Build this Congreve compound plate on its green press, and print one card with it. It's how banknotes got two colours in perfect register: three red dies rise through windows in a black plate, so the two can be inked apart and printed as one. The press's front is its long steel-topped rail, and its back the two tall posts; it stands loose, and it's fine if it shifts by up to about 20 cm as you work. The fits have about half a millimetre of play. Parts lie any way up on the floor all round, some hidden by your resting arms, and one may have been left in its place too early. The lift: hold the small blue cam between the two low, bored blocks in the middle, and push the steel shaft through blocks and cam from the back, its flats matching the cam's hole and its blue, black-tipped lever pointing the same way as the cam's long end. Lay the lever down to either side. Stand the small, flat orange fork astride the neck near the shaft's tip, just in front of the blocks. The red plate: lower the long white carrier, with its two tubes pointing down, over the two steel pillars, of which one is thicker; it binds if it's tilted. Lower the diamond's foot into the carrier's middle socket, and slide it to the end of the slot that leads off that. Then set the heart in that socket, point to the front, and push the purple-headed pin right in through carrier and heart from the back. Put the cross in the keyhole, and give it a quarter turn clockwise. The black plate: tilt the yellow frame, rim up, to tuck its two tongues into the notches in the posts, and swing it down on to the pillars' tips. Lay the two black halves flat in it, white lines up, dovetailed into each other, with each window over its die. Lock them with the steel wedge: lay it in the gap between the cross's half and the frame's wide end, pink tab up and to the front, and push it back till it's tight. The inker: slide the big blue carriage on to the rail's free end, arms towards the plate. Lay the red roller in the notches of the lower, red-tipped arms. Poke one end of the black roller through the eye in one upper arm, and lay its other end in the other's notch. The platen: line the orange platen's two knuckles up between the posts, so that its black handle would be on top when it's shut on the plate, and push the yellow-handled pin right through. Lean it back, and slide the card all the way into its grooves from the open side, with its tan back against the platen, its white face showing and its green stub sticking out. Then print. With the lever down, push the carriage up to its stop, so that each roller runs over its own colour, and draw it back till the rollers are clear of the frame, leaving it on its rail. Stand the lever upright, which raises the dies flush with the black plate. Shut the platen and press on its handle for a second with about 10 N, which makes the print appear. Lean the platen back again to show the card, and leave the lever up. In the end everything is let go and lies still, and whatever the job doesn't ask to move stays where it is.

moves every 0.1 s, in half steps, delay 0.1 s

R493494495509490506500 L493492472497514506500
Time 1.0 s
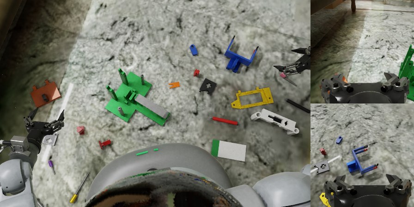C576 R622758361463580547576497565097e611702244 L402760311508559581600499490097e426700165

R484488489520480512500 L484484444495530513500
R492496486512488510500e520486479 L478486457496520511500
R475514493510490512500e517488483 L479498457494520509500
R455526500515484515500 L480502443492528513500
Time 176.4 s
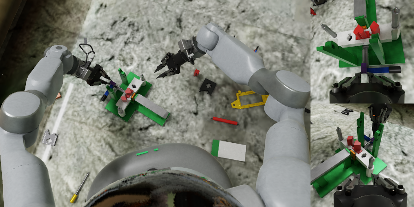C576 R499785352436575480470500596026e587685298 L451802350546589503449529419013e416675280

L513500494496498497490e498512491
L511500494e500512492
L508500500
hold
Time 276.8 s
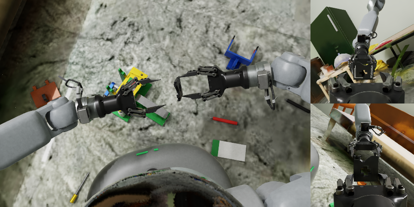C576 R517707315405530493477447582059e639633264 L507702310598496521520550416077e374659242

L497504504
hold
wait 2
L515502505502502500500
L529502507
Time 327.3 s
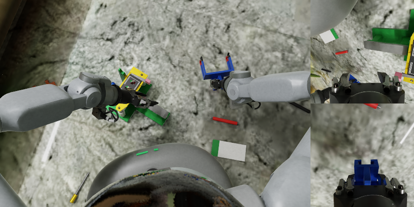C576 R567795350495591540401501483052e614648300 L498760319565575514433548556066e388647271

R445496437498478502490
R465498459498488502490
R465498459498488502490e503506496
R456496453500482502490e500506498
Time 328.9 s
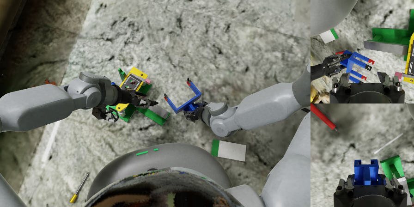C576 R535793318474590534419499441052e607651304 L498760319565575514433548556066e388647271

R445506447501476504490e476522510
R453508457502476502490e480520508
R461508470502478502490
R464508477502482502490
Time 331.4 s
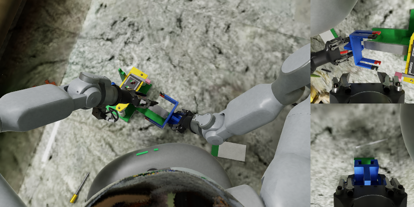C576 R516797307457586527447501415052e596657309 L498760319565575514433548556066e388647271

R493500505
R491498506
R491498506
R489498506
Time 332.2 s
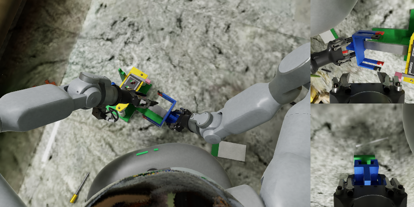C576 R514797309457586528447501415052e595658310 L498760319565575514433548556066e388647271

R495498503
hold
hold
hold
hold
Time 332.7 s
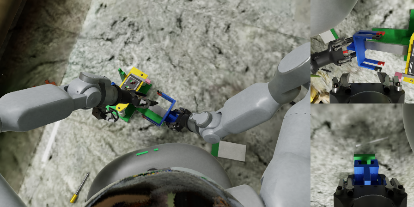C576 R514797309457586528447501415052e594658310 L498760319565575514433548556066e388647271

hold
R495500505498502500490
R490500508
R481498513
R479500512
R481500513
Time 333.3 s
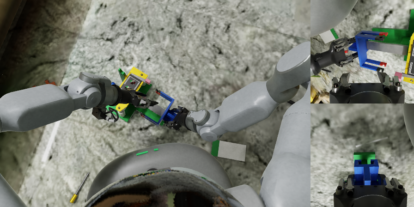C576 R511797311457586527446500416052e593658310 L498760319565575514433548556066e388647271

R486500510
R488500508
R486500508
R486500508
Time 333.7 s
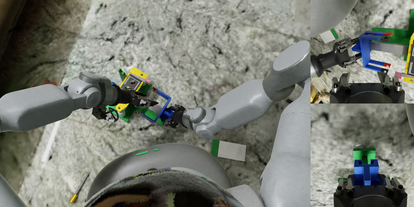C576 R508797313457586527446500416052e591658311 L498760319565575514433548556066e388647271

R486500508
R493500505
hold
hold
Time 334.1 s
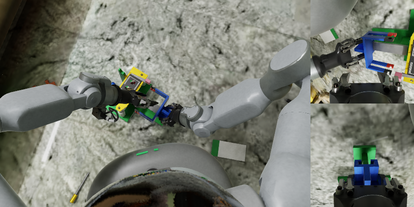C576 R506796314457586528446500416052e590658312 L498760319565575514433548556066e388647271

hold
hold
R500502500500500498514
R500502500500500498508
R500500500500500500507
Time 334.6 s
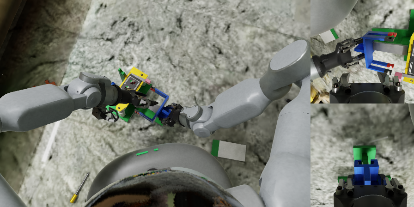C576 R506797314457586528447501415056e590658312 L498760319565575514433548556066e388647271

hold
R504502499
R504502499
R507496497
R509488494
R514478490
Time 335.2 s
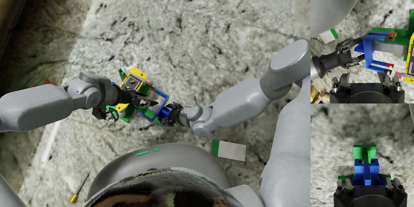C576 R506796314457586528446501416060e591658312 L498760319565575514433548556066e388647271

R517474487
R521470486
R521468484
R538470483498496491500 L478482510501508496500
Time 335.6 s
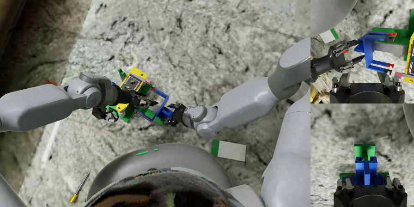C576 R509790313457586528447501415060e594653311 L498760319565575514433548556066e388646270

R554474482495492483500 L456466518499516494500
R560474485493490480500 L433460534501516494500
R539484487494494489500 L453476524501508496500
R545496490496494491500 L453486532500508498500
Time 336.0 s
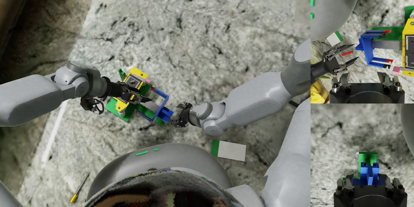C576 R518785311464590524451503413060e598644311 L491753321570571506441552563066e387642269

R563504487496492487500 L453482536499514494500
R576504494497494485500 L438478560503512494500
R552502492496496491500 L453490542502506498500
R552506495496496491491 L457492543501508496500
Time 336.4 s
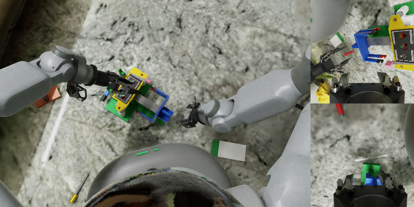C576 R529784309470593520456505410060e602639309 L482749328573568500449554567066e388640271

R562512495496494491491 L457488547500514492500
R576516498496494489493 L441490566503514494500
R557512499498498491500 L455498546502508498500
R555514500498496491491 L464500540501510496500e527528521
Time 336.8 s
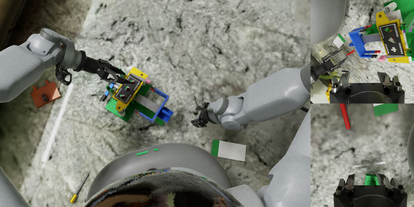C576 R540786309474595516460505409051e605636308 L474746336576565493459556572066e393642276

R565520498496494489492 L467500533500518490500e543542530
R581524501494494487494 L463498548503518486500
R579526501494494487490 L469500537503508494500
R579528505496494487491 L480506521
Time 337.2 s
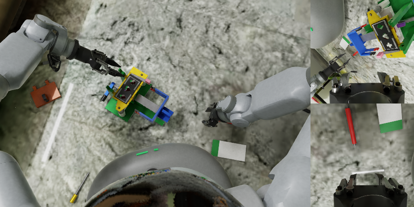C576 R552790308480597512464504407042e606634307 L469745342579559483473559576066e401648282

R577530502496494487494e507506495 L491502504
R575534502494492487500 L496502501
R571538499494492487500 L496502501
R565536502494492487500 L496502501
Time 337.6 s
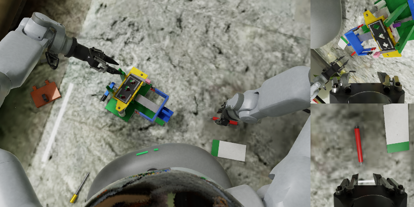C576 R566796309487599508469504405036e606635307 L468745343579559484472558576066e402649282

R545526500496496491500 L496502501
R532526502496494491500 L496502501
R525530499496494491500
R522528500496494491500
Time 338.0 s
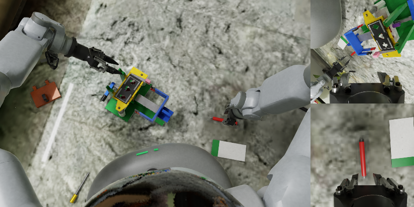C576 R574801309493600504473502404036e604638308 L468745343579559484472558576066e402649282

R516522501497496493500
R512518502497496495500
R510516500497496495500
R510514502
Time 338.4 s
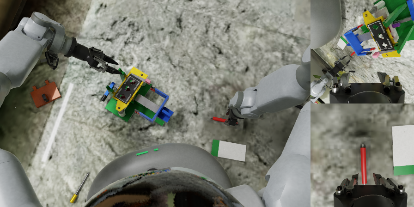C576 R577806309498600502476501403036e601641310 L468746344579559484472558576066e402649282

R508512500499496496500
R508512500
R506512499497498495500
R504508499
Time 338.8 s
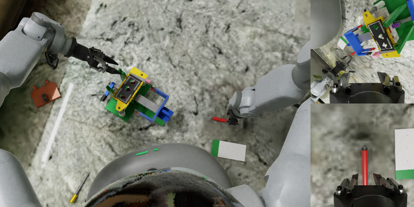C576 R579808309500600500478500402036e599643311 L468746343579559484472558576066e402649282

hold
hold
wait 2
R500520498502498500500
R502540498
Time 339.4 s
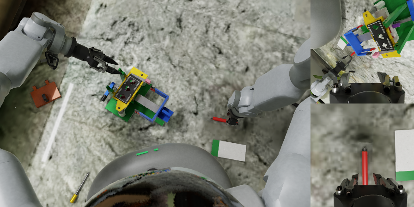C576 R579809309501600500479500402036e597645311 L468746343579559484472558576066e402649282

R502544500
R499538508
R497526506500500502490
R498514502500500502490
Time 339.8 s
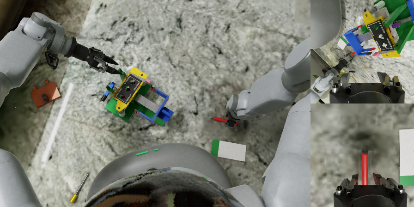C576 R580817309501600500479500402034e595651311 L468746343579559484472558576066e402649282

R499508504502500500492
R498508502
R498506502500500500474
R499502504500500500474
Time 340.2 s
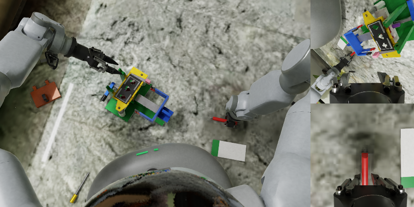C576 R580819309501600500479500402021e595653311 L468746343579559484472558576066e402649282

R500500502500500500484
R500500500500500500486
R500500500500500500486
R500500500500500500486
R500488500
R500476500
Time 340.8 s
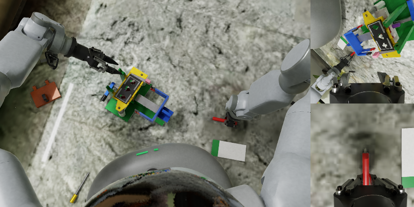C576 R580819309501600500479500402015e595653311 L468746343579559484472558576066e402649282

R502452500
R503438496
R503458496
R504486491
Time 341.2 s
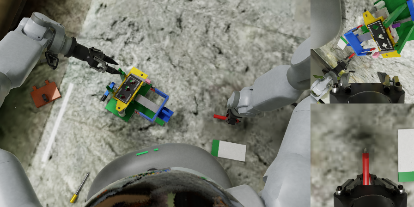C576 R579810310501600501479501402015e597646311 L468746343579559484472558576066e402649282

R505500493
hold
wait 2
R496456499502490502490
R492410500505482505490
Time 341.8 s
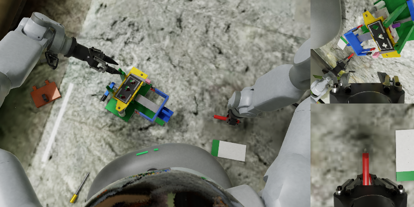C576 R579808309500600500481500402015e598642311 L468746343579559484472558576066e402649282

R475390501505478505490
R469396492503478505490
R449402499503476505490
R441408499505474505490
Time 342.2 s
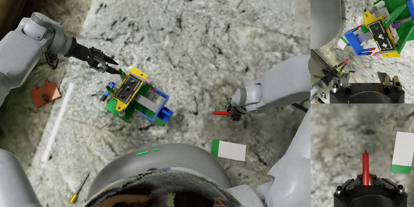C576 R574787312497600505496505400015e601624310 L468746343579559484472558576066e402649282

R424418504505472505490
R418426505506474503490
R421444510506476503490
R423456510506480503490
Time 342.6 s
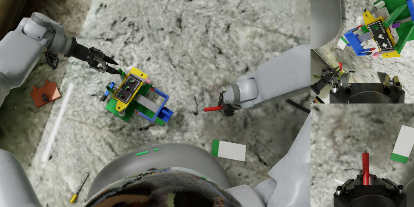C576 R560772314493599508514509401016e596611309 L468746343579559484472558576066e402649282

R431464509504482503490
R425468510506480503490
R426472513506480503490
R424474512506482503490
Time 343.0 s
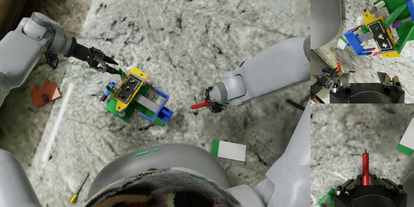C576 R547765316490599511526513404016e589606311 L468746343579559484472558576066e402649282

R424478514506482503490
R421482512506482503490
R422486512506482501490
R451492509504488501490
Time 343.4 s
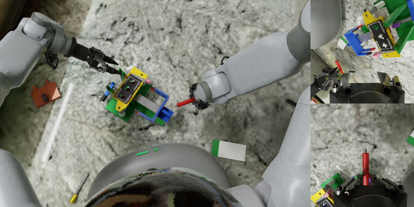C576 R532761319488598513537517409016e581605313 L468746343579559484472558576066e402649282

R451496509504488501490
R439498513506484501490
R420496516508480501490
R451496509504488501490
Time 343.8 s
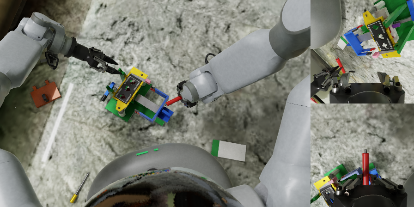C576 R521760321486598515546520414016e573605316 L468746343579559484472558576066e402649282

R451502509504488501490
R439506513506484501490
R420506514508480501490e463526513
R424514514508478501490e467536512
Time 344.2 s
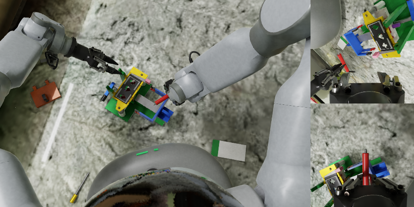C576 R510761323484597517555523420016e565607317 L468746343579559484472558576066e402649282

R422520514507480503490
R426522517510480502490
R432528514510476500490
R443532512510476500490e480552510
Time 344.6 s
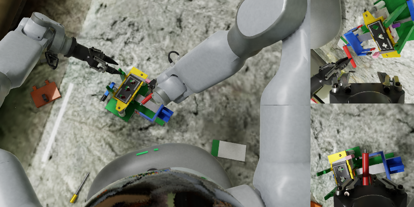C576 R496765326480596521566529430016e557614320 L468746343579559484472558576066e402649282

R456532508508482501490e500558510
R468522506504490503490
R478520508506490501490
R485522503506490499490e505534505
